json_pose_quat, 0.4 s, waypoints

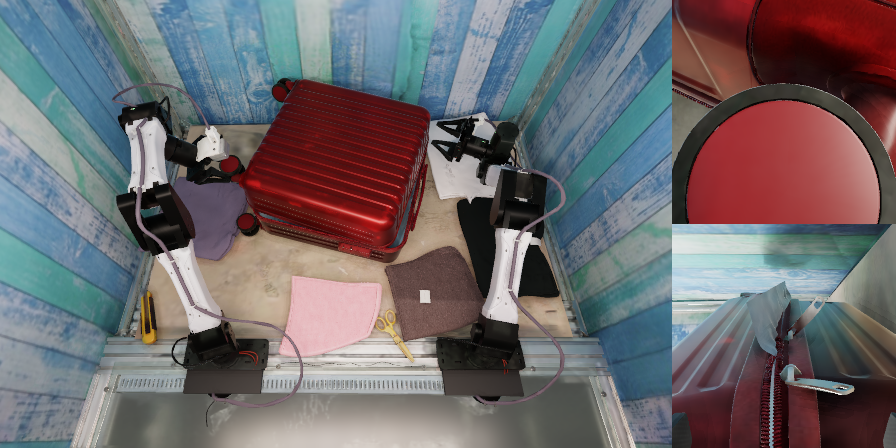R 606 -263 121, 45 89 0, -3 1 -100, 72. L 420 318 196, 14 -66 -74, -99 -10 -10, 54. Camera -170 18 947, 50 2 -87, 0 -100 -2
{"right": {"position": [0.606, -0.263, 0.121], "rotation": [0.689, -0.686, 0.177, -0.154], "gripper": 0.072}, "left": {"position": [0.420, 0.318, 0.196], "rotation": [0.205, 0.679, -0.639, 0.297], "gripper": 0.054}}

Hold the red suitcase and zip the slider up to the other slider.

{"right": {"position": [0.609, -0.259, 0.117], "rotation": [0.689, -0.687, 0.177, -0.147], "gripper": 0.073}, "left": {"position": [0.417, 0.317, 0.197], "rotation": [0.215, 0.681, -0.637, 0.291], "gripper": 0.027}}
